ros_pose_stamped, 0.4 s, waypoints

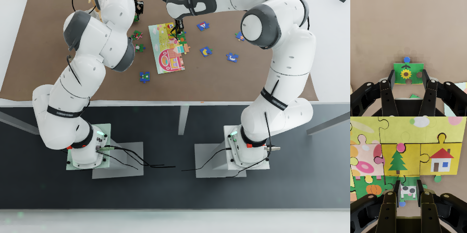R 576 -59 19, 1 -1 -100, 98 19 1, 27. L 651 194 26, 0 0 -100, 4 -100 0, 55. Camera -250 -27 913, 33 -1 -94, 0 -100 1
right_pose: {position: {x: 0.5760, y: -0.0593, z: 0.0191}, orientation: {x: 0.635, y: 0.772, z: 0.000, w: 0.006}}
right_gripper: {position: 0.0266}
left_pose: {position: {x: 0.6512, y: 0.1939, z: 0.0260}, orientation: {x: 1.000, y: 0.022, z: 0.002, w: 0.002}}
left_gripper: {position: 0.0553}

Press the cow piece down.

right_pose: {position: {x: 0.5689, y: -0.0603, z: 0.0140}, orientation: {x: 0.636, y: 0.771, z: 0.000, w: 0.001}}
right_gripper: {position: 0.0264}
left_pose: {position: {x: 0.6486, y: 0.1917, z: 0.0337}, orientation: {x: 1.000, y: 0.020, z: 0.000, w: 0.001}}
left_gripper: {position: 0.0475}
